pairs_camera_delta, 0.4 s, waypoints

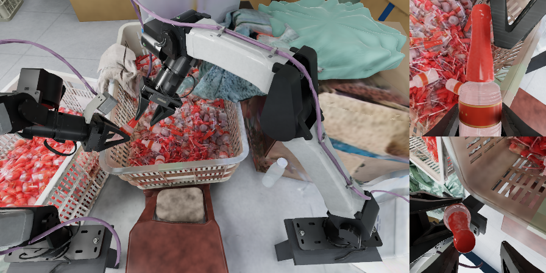R -150 -45 523, -57 75 33, 77 33 55, 35. L -211 -3 528, 71 15 69, 59 42 -69, 29. Camera 912, 3 -56 -82

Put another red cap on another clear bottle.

R: position x=+52 y=-7 z=+25 rotation rx=+13.1 ry=+7.7 rz=-10.3 grip=-1 | L: position x=-84 y=+25 z=+17 rotation rx=-14.5 ry=-18.4 rz=-7.8 grip=-29
